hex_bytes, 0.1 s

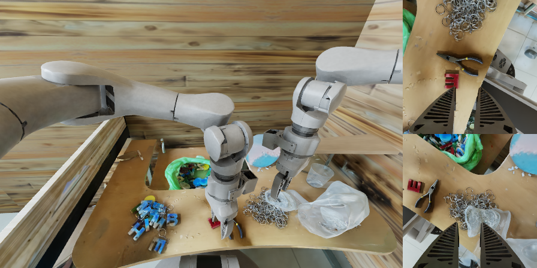R 262 459 360, 0 100 0, 79 0 61, 48. L 57 525 276, 0 100 0, 40 0 -91, 49. Base. Camera 645, 0 54 84, 100 0 0

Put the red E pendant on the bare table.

800800800800800800978800800800800800800946840803803
